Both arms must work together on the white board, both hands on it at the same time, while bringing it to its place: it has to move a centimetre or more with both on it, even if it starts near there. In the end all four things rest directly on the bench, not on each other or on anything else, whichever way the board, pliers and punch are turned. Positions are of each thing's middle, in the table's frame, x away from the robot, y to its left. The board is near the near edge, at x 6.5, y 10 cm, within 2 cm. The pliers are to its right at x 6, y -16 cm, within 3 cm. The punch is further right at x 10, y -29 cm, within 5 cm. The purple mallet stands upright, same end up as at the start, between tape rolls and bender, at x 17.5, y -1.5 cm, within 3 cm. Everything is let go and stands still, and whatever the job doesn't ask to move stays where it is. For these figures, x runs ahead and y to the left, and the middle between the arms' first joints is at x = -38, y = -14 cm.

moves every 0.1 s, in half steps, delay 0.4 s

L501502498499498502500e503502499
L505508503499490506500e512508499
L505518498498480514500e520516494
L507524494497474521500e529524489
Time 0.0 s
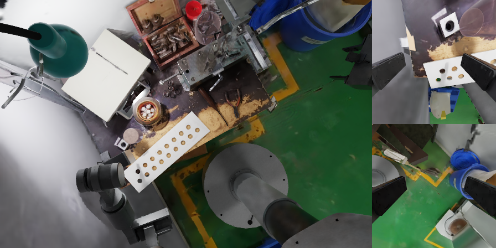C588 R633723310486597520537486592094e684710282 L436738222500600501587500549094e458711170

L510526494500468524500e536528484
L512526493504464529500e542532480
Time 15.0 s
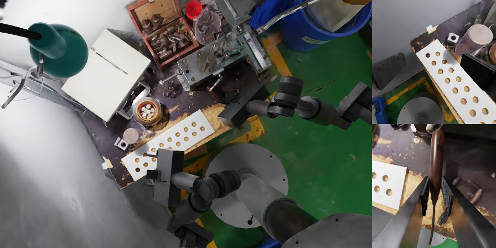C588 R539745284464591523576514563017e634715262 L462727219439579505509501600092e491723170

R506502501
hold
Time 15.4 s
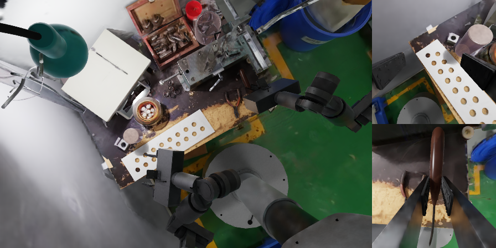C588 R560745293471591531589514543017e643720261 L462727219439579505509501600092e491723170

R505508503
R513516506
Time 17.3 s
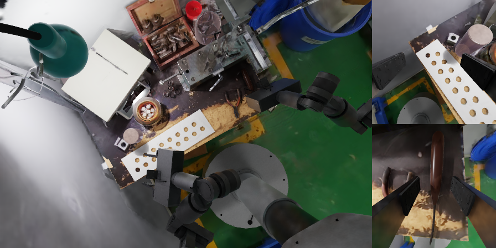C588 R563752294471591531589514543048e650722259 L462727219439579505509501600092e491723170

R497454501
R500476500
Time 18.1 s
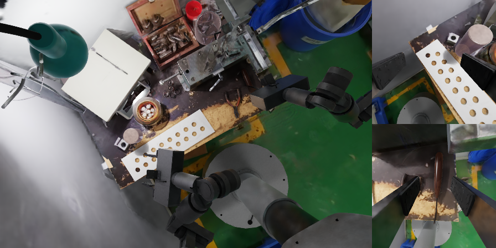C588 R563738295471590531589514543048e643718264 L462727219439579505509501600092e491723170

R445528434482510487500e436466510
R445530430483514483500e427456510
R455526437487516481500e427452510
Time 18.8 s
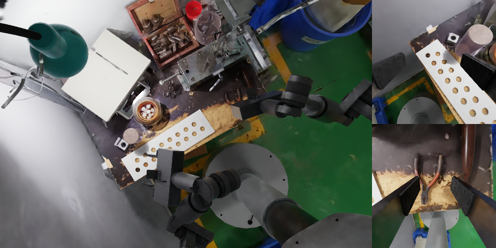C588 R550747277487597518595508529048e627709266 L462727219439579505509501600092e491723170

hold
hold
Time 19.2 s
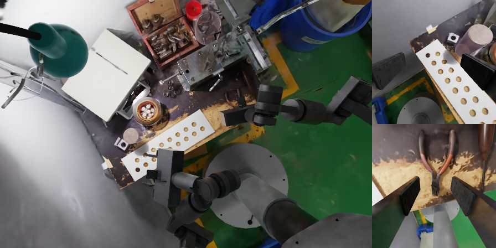C588 R547749272496598517598500521048e619703267 L462727219439579505509501600092e491723170

L496500503500498500500e498498504
L486496511501492498500e496492514
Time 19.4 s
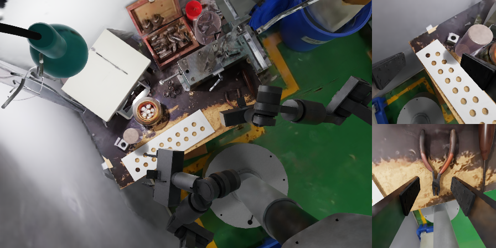C588 R547749272496598517598500521048e619703267 L462727219439579505509501600092e491722170

L472492522503486495500e494484526
L459490531504480491500e491476538
L452490537503476488500e489468546
L449492542506472483500e489462552
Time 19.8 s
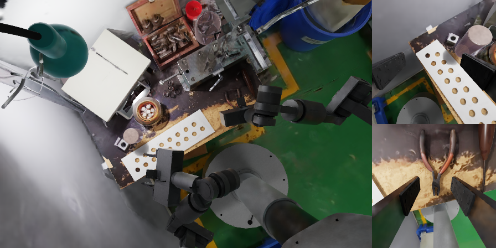C588 R547749272496598517598500521048e619703267 L461726219439579503507501600092e491722172

L453494544508470477500e490456555
L459496545508470473500e492450556
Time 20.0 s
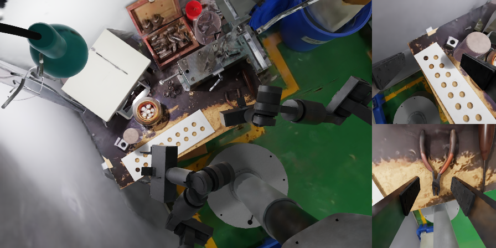C588 R547749272496598517598500521048e619703267 L456726223442581500499499600092e490719176

L470498545508472468500e494448555
L482502547509474467500e498446552
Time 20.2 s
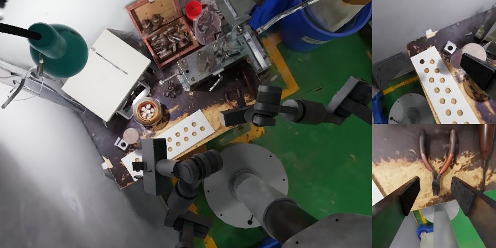C588 R547749272496598517598500521048e619703267 L451725227447585495488498599092e489715181

L494504546512476466500e500448547
L506504545513480464500e503452541
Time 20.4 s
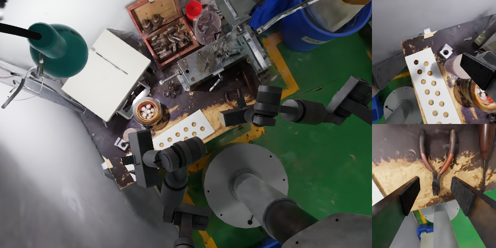C588 R547749272496598517598500521048e619703267 L446725232457590492476497597092e488710187

L515502543512482466500e504454537
L520500538511486472500e506462529
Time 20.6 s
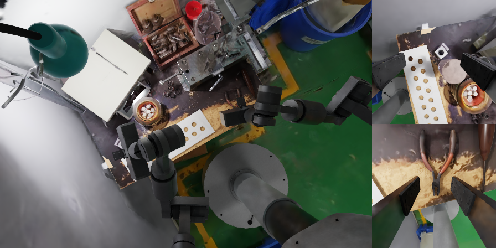C588 R547749272496598517598500521048e619703267 L444725236469595491466497594092e487704192

L519498531508492479500e505472522
L511498519504496486500e503482512
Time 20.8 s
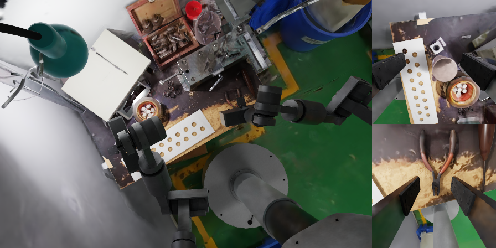C588 R547749272496598517598500521048e619703267 L444726241483598494458498591092e487699197

L506498507e500494504
hold
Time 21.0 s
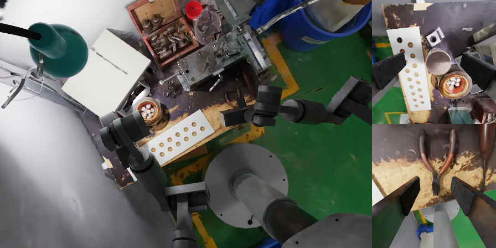C588 R547749272496598517598500521048e619703267 L446727245494600497453500588092e488695200

hold
hold
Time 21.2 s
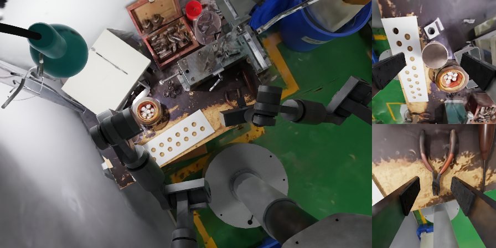C588 R547749272496598517598500521048e619703267 L447726247500600499451501587092e488693202

hold
R503508499
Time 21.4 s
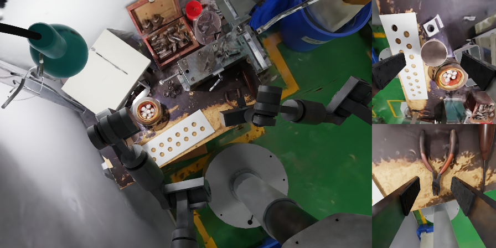C588 R547749272496598517598500521048e619703267 L448726248500600499451501587092e488693202

R504518497499504502500
R503520499
R503518499
R502514501
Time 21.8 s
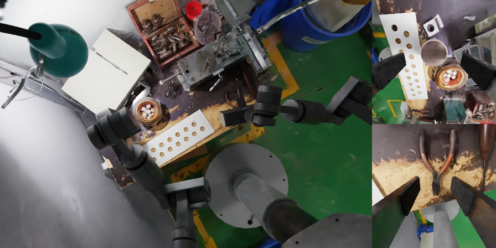C588 R547749272496598517598500521048e620703267 L448726248500600499451501587092e488693202

R500510500
R500506500
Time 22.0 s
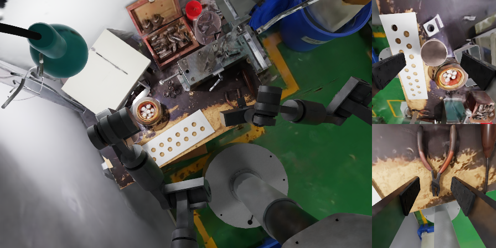C588 R547751272496599516598501520048e620704266 L448726248500600499451501587092e488693202

R500506500
R500506500
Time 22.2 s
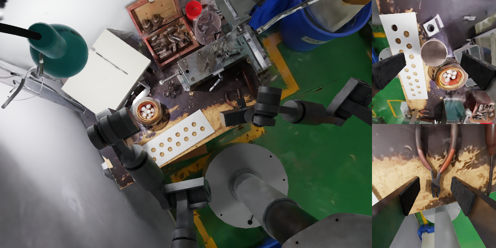C588 R547753272496599516598501519048e621705266 L448726248500600499451501587092e488693202

R502506501
R502506501
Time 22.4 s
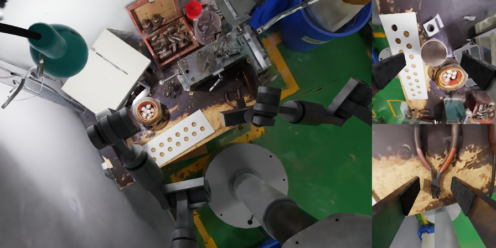C588 R547753272496599516598501519048e621705266 L448726248500600499451501587092e488693202

R500506500
R500506500
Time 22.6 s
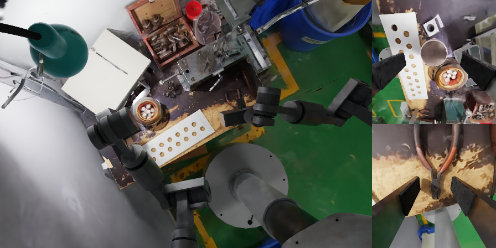C588 R547754272496599516598501519048e621706266 L448726248500600499451501587092e488693202

R500506500
R500504500500500500460
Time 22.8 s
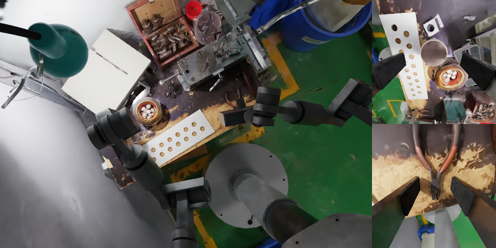C588 R547755272496599516598501519048e622706266 L448726248500600499451501587092e488693202

R500502500500500500460
R499500502500502500471e498504490
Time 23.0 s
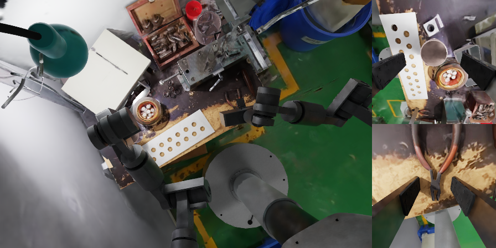C588 R547755272496599516598501519048e622706266 L448726248500600499451501587092e488693202

R502496501500502500484
R501500498500500500484
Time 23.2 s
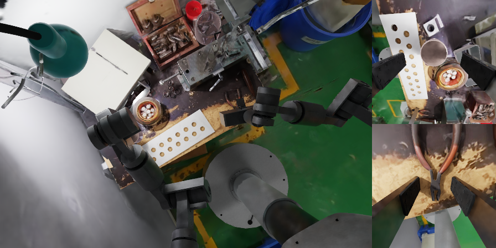C588 R548755272496599517598500520029e622706265 L448726248500600499451501587092e488693202

R500500500500500500484
R500494500
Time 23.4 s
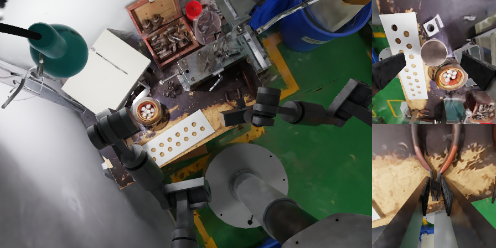C588 R547755272496599517598501519017e622706265 L448726248500600499451501587092e488693202

R500486500
R502476496
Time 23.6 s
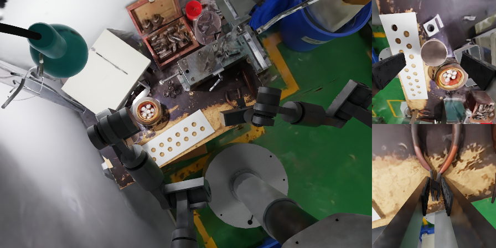C588 R548755272496599517598501519017e622707264 L448726248500600499451501587092e488693202

R501468494
R500472496
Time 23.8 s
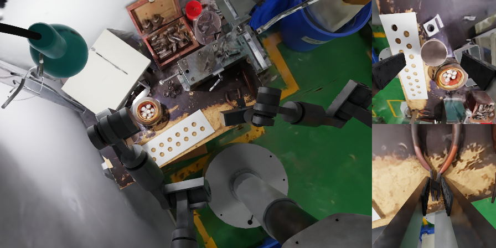C588 R548755272496599517598500519017e622707264 L448726248500600499451501587092e488693202

R500476496
R500486496
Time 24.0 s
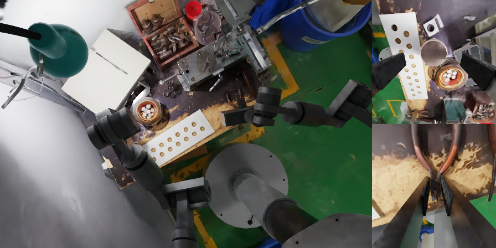C588 R549753272497599517598500519017e621706265 L448726248500600499451501587092e488693202

R500498500
hold
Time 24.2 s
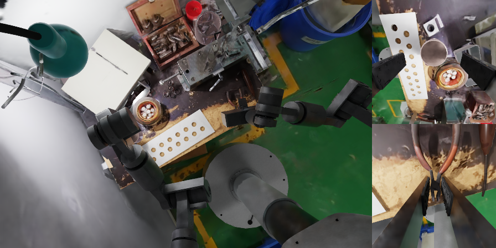C588 R549750271497599517598500519017e620705265 L448726248500600499451501587092e488693202

R500502500
R500500500
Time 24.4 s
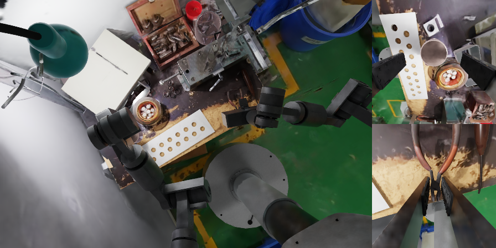C588 R549748271497599517598500519017e620704265 L448726248500600499451501587092e488693202

hold
hold
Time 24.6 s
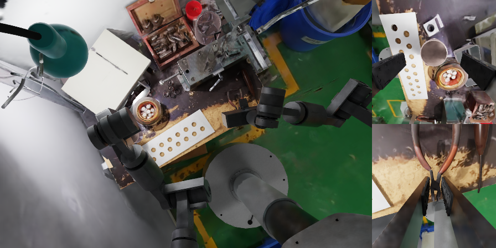C588 R548748271497599517598500519017e619704265 L448726248500600499451501587092e488693202

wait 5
L500510500
L498520499
L498522499
L499522502e473522478
L499524502e465524475
L497524496
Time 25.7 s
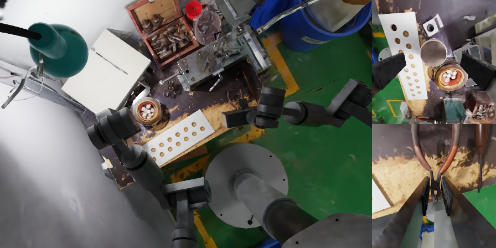C588 R548748271497599517598500519017e619704265 L448728248500600500451500587092e488693202

L498522499
L498522499499498502500
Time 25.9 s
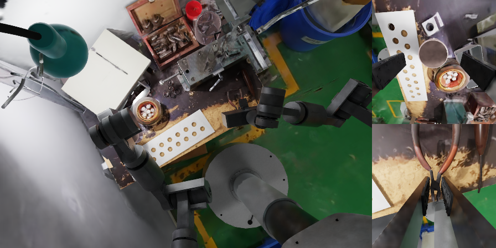C588 R548748271497599517598500519017e619704265 L448730248501600500451500587092e487695200

L498522499e474518479
L500522500e465520475
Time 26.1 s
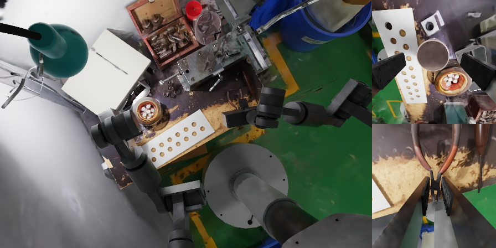C588 R548748271497599517598500519017e619704265 L448733248501600499451501587092e485697198

L498520499
L498516499
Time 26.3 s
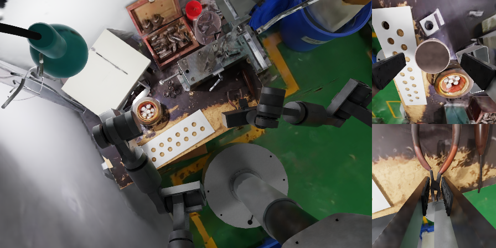C588 R548748271497599517598500519017e619704265 L448735248500600500451500587092e484699197

L500512500
L500510500e476508484
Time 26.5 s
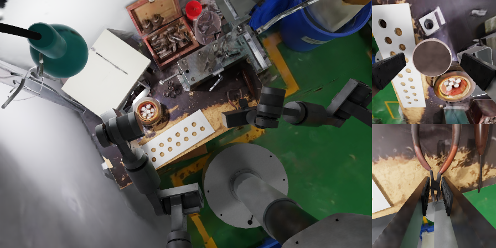C588 R548748271497599517598500519017e619704265 L448738248500600499450501587092e482700195

L500506500500500500460e476506486
L497502496500502500460
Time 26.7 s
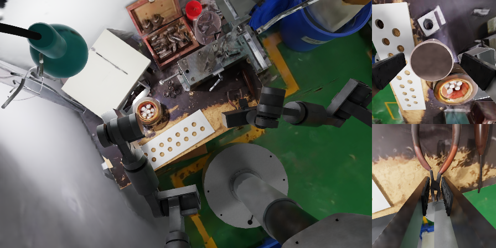C588 R548748271497599517598500519017e619704265 L448739248500600499451500587092e481701194

L498500499500500500460
L500500500500500500460
